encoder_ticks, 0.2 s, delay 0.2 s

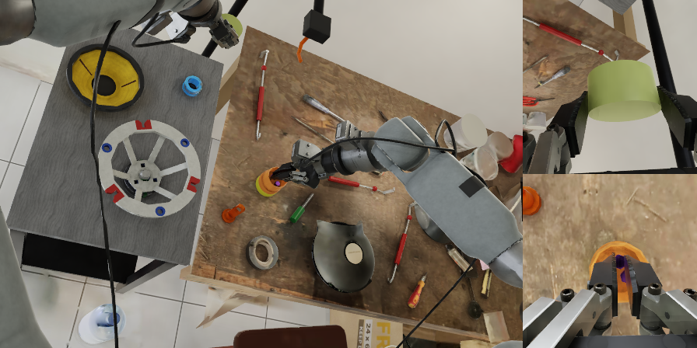R joints 27 39 -81 84 38 -22 -54, 503 -183 63, 2 34 -94, 100 -6 0, 11. L joints -39 -59 86 -73 85 -29 -13, 699 27 217, 45 -54 -71, 77 64 0, 55. Camera 82 235 926, 40 -37 -84, 11 -89 44
2357,2497,1123,2998,2483,1792,1439,11,1607,1374,3024,1221,3021,1717,1898,55

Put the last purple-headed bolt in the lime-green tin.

2352,2502,1121,2993,2480,1798,1439,26,1607,1374,3024,1221,3021,1717,1898,14
